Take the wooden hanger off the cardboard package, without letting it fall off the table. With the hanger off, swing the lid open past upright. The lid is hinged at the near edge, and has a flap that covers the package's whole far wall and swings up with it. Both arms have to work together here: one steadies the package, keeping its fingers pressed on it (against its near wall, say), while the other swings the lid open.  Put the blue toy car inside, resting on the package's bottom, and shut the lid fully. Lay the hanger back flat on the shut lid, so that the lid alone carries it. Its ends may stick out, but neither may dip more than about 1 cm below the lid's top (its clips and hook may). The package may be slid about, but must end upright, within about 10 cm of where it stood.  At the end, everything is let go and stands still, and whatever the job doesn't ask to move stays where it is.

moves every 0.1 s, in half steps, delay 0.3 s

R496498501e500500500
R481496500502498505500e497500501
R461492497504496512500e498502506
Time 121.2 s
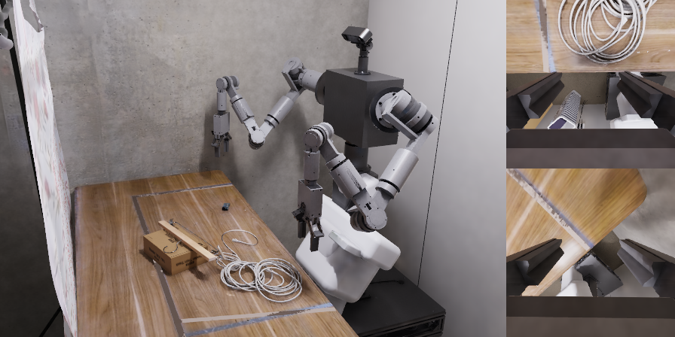C520 R462690810498600501542500591075e505660789 L542691587500600500468500595075e589660573

R443488492505496517500e495502509
R426482486507494522500e491502514
R413474477506492525500e490502516
R405470464504490529500e487502519
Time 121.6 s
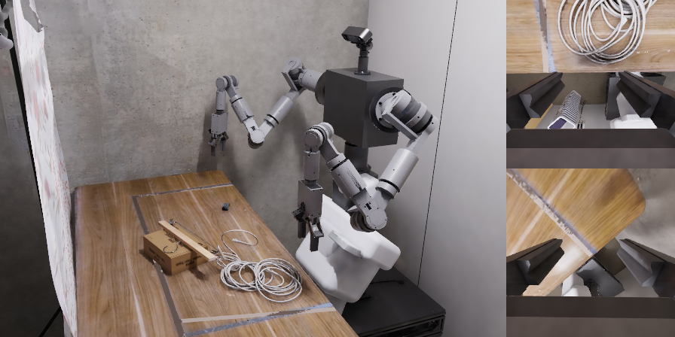C520 R456689810491600503542501591075e505660790 L542691587500600500468500595075e589660573

R401466450502490530500e488504521
R401462433497488531500e485502524
R406462413495486532500e484504526
R416466396490486528500e485504529
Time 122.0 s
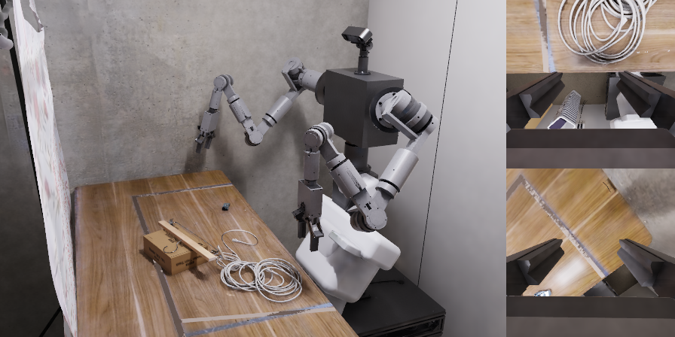C520 R436682803470595505536506593075e502661794 L542691587500600500468500595075e589660573

R432472382485484524500e483502530
R450480374483484519500e484504533
R469490366478484513500e482502532
R488502366476484508500e485502535
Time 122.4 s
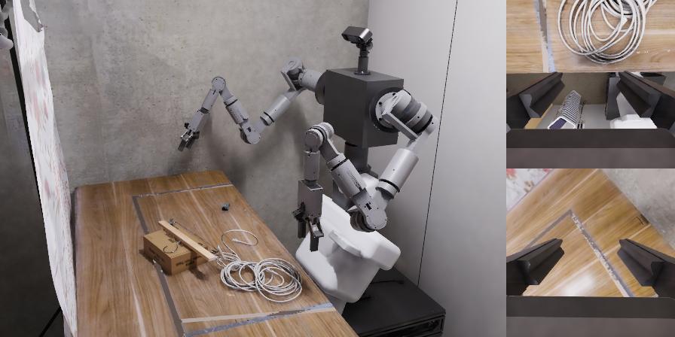C520 R416674782449586495525520595075e499662800 L542691587500600500468500595075e589660573

R504512370474486501500e483502534
R520524378473488492500e483500534
R533532391473492486500e485500535
R541538404474494482500e488500534
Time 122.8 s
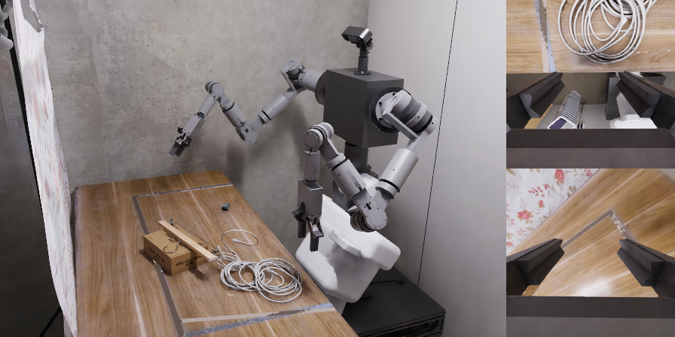C520 R411673752444578474512539591075e496662807 L542691587500600500468500595075e589660573

R544540418475496480500e488500534
R546542431478500477500e490500533
R545540446481502476500e491498526
R540536459485502478500e493498525
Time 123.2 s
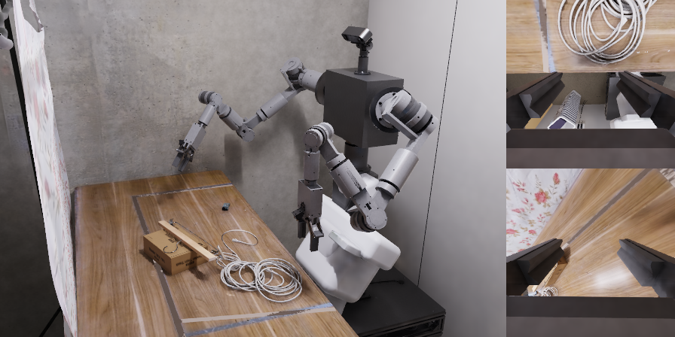C520 R419680729455577454514556581075e492662815 L542691587500600500468500595075e589660573

R532530469488504481500e493498521
R525524477489504483500e494498517
R518516485491502488500e496500511
R506508494496502494500e498500506
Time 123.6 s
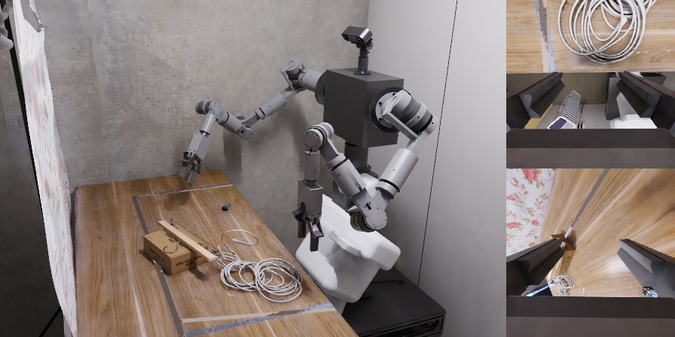C520 R429689717468577444526564572075e491662821 L542691587500600500468500595075e589660573

Re498498499
hold
hold
hold
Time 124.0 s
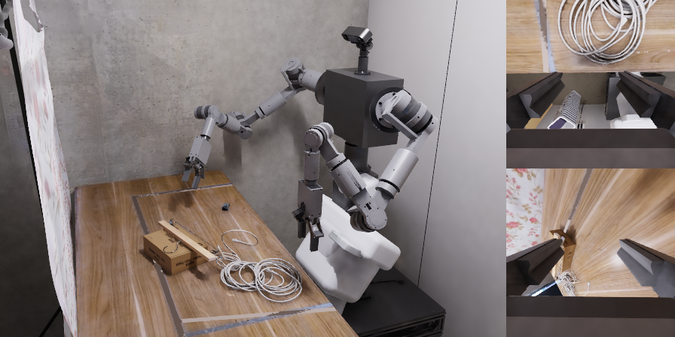C520 R433692715472576441533565569075e490662823 L542691587500600500468500595075e588659573

hold
L470492506505480498500
L440484513510460497500
L422476517511452498494e447460500
L413474518514448497494e447452494
L411472517514446497492
L411474517514446497500
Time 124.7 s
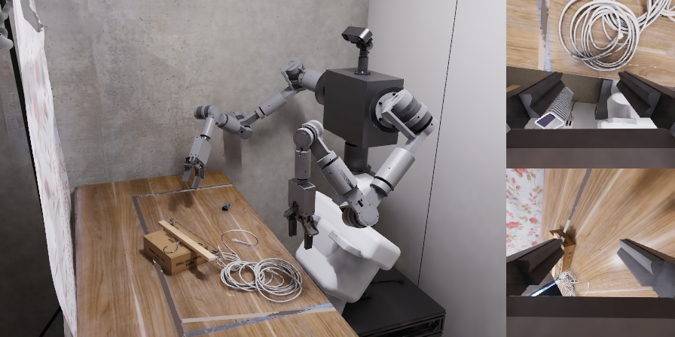C520 R432692715472576441533565569075e490662823 L534689589501600505449496586075e581657575

L410480519514446497495
L410482519513446498500e457464514
L410488519513446498494e464466513
L411494517514446497500
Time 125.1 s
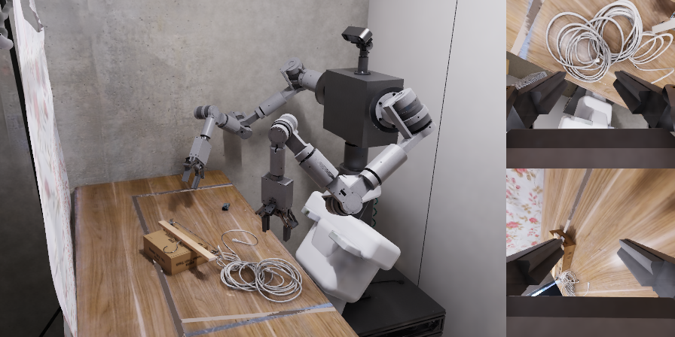C520 R432692715472576441533565569075e490662823 L515684592500599516418491556066e569648578

L411498517514446497495
L411502517514446497500
L411508517514446497495
L410512519514446497500
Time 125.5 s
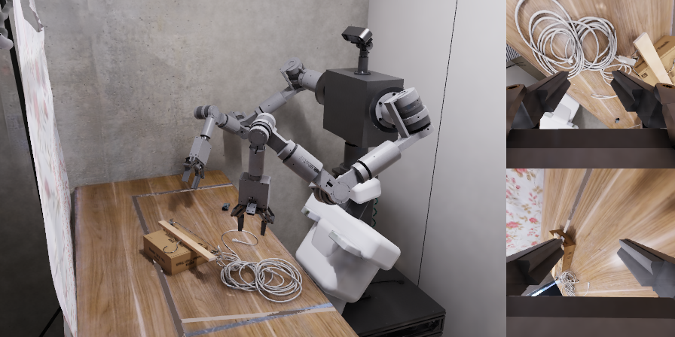C520 R432692715472576441533565569075e490662823 L496683596494597525402490515060e561641582

L410514519514444497495
L413516518514444497500
L420514516513452498495
L427512514511458498500
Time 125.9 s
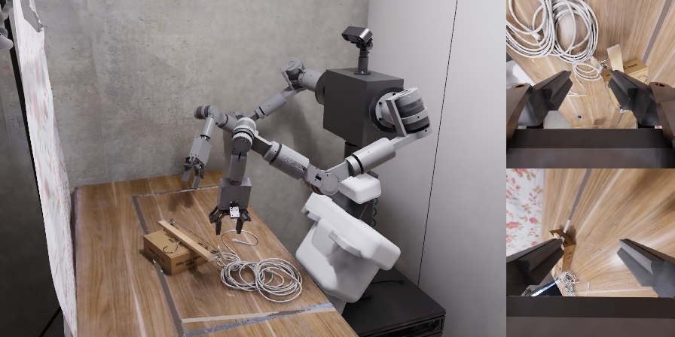C520 R432692715472576441533565569075e490662823 L476685599485594530405494471055e554637588

L461506509506478500500
L490498503
hold
hold
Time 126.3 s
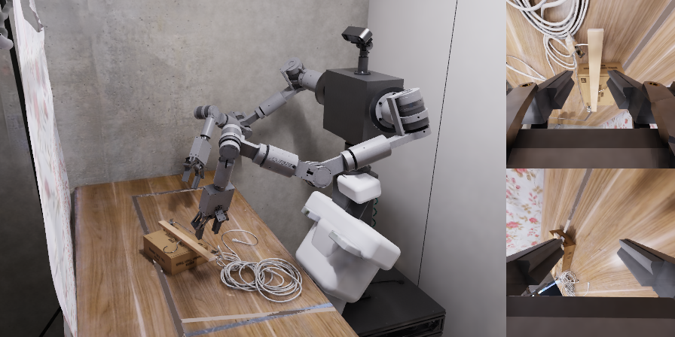C520 R432692715472576441533565569075e490662823 L460688602475592532420499440050e550633593

hold
L494522504
L486542510499500497500
L483552513
L480554514
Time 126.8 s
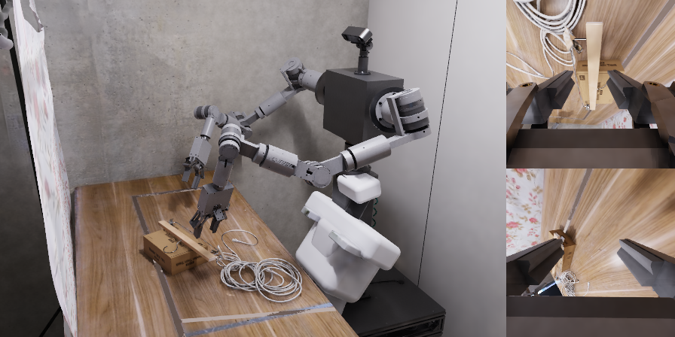C520 R432692715472576441533565569075e490662823 L459688603474591532420499439050e549633594

L485546512
L488534510
L490530511
L492530512
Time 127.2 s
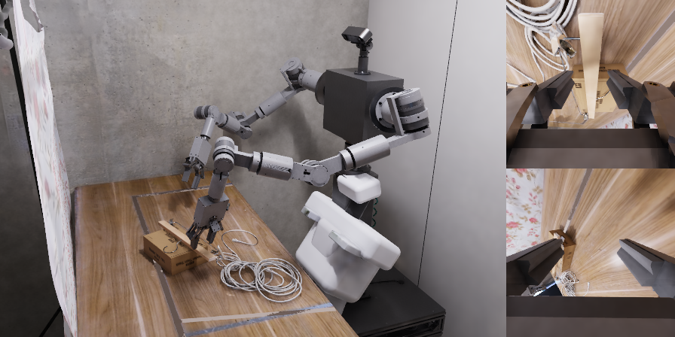C520 R432692715472576441533565569075e490662823 L456700605476592532421500439050e548633597

L495518507500498500464
L499506502500498500464
L500502500500500500476
L500500500500500500487
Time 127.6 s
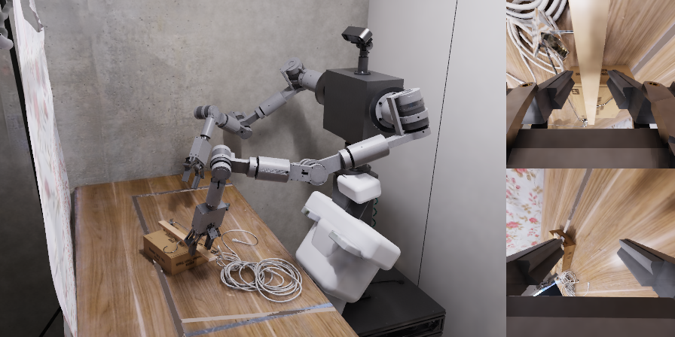C520 R432692715472576441533565569075e490662823 L454706607475592532421500439044e548633599

L500500500500500500487
L500500500500500500487
L500472500
L500446500
L507446469500490500490
L517452436500480500490
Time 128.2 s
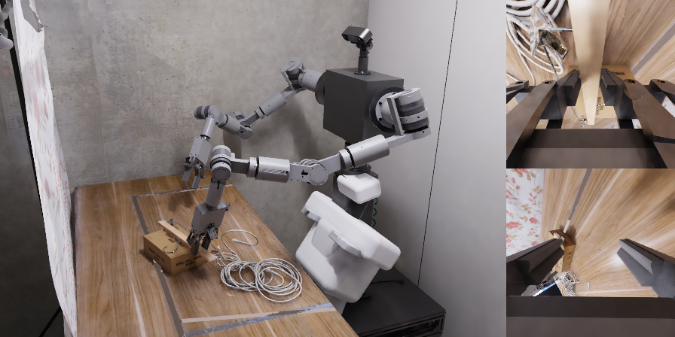C520 R432692715472576441533565569075e490662823 L454706608476592532421500439027e548634598

L527480408500474500490
L529506394499468502490
L532516388500466500490
L533516389500468500490
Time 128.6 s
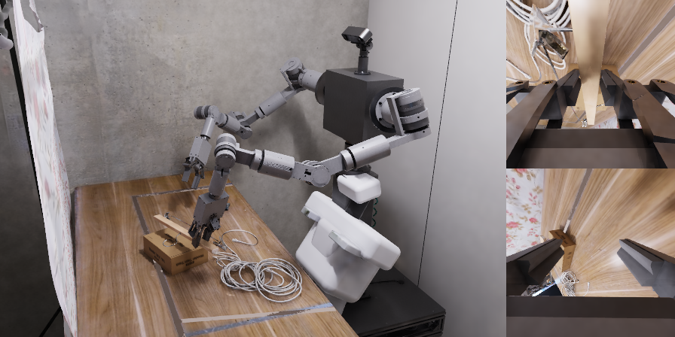C520 R432692715472576441533565569075e490662823 L456695599472592529427500431027e550634594

L532512388500468500490
L532510388500466500490
L533518389500466500490
L533524391500468500490
